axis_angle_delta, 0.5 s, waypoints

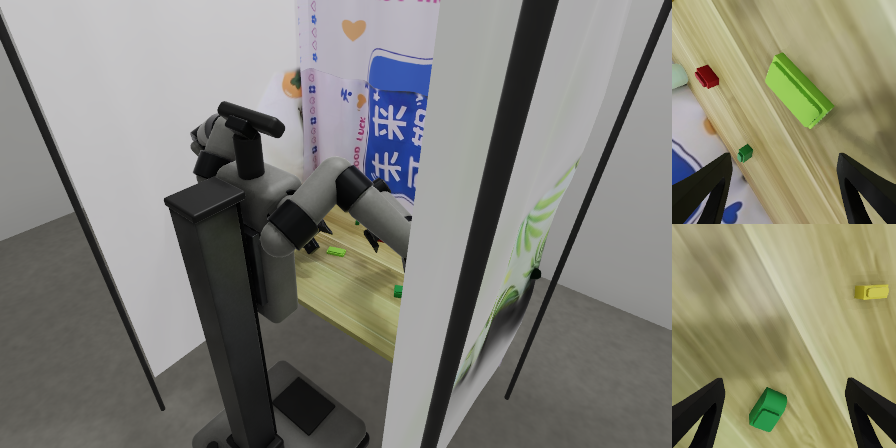R 377 -131 126, 27 7 -96, 86 -46 21, 76. L 334 102 67, 64 -31 -70, -51 50 -70, 66. Camera -524 -661 912, 64 52 -56, 63 -77 0

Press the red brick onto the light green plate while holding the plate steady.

right position: 3.9 5.1 -2.5; rotation: 0.51 -0.30 -0.81 21.8; gripper: 6.6
left position: -0.2 -0.1 0.0; rotation: -0.76 0.64 0.13 0.4; gripper: 4.8
